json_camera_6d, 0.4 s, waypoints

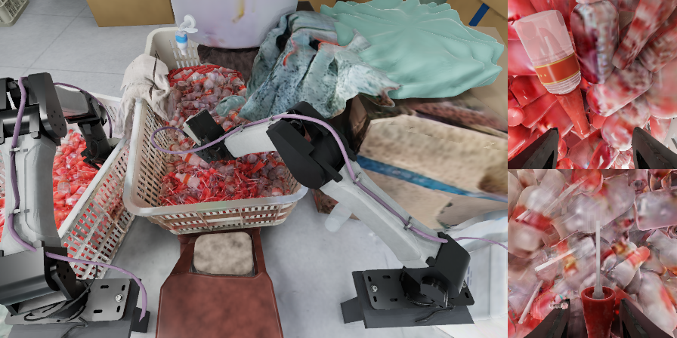R -154 -87 838, -32 -17 93, 63 -77 8, 33. L -481 7 854, -6 73 68, 97 19 -12, 49. Camera 912, 3 -56 -82
{"right": {"position": [-0.154, -0.087, 0.838], "rotation": [-0.706, -0.612, -0.356, 0.631, -0.772, 0.077], "gripper": 0.033}, "left": {"position": [-0.481, 0.007, 0.854], "rotation": [0.222, -0.651, 0.726, 0.973, 0.194, -0.124], "gripper": 0.049}}

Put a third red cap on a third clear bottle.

{"right": {"position": [-0.152, -0.085, 0.841], "rotation": [-0.712, -0.608, -0.350, 0.627, -0.776, 0.073], "gripper": 0.034}, "left": {"position": [-0.489, -0.032, 0.842], "rotation": [0.209, -0.718, 0.664, 0.974, 0.210, -0.079], "gripper": 0.050}}
